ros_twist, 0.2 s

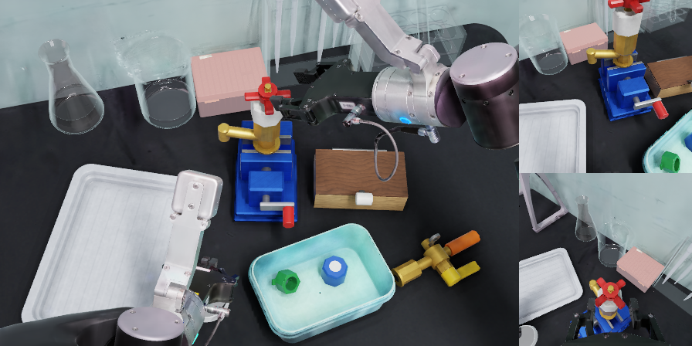R 587 -59 236, 59 59 -55, 71 -70 1, 42. L 447 71 82, 66 -25 -71, -38 -93 -2, 2. Camera 98 59 852, 52 -8 -85, -15 -99 0

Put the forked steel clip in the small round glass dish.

right_twist: {linear: {x: 0.000, y: 0.000, z: 0.000}, angular: {x: 0.00, y: 0.00, z: 0.00}}
right_gripper: {position: 0.042}
left_twist: {linear: {x: -0.027, y: 0.017, z: -0.047}, angular: {x: 0.03, y: 0.03, z: -0.05}}
left_gripper: {position: 0.000}
